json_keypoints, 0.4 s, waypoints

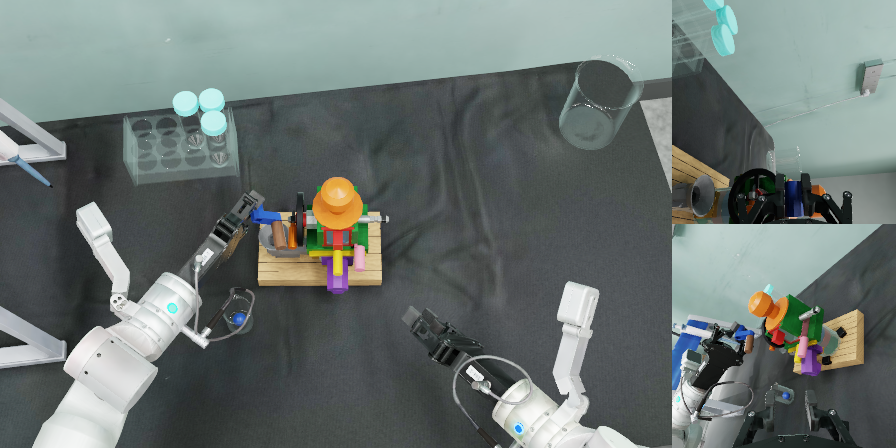R 399 -66 167, 80 54 -26, 16 -60 -78, 29. L 562 122 179, 78 -62 -12, -4 -23 97, 15. Camera 86 69 1083, 44 -5 -90, -11 -99 0
{"right": {"points": [303.1, -131.8, 197.3, 395.0, -51.7, 185.8, 402.8, -81.2, 147.4]}, "left": {"points": [468.5, 196.1, 193.6, 561.3, 118.0, 196.3, 562.6, 126.2, 162.2]}}

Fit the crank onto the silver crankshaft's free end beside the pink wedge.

{"right": {"points": [293.3, -98.4, 169.6, 385.4, -18.3, 180.5, 391.8, -34.8, 133.9]}, "left": {"points": [432.8, 190.5, 162.1, 519.6, 109.5, 182.6, 520.8, 108.3, 162.7]}}
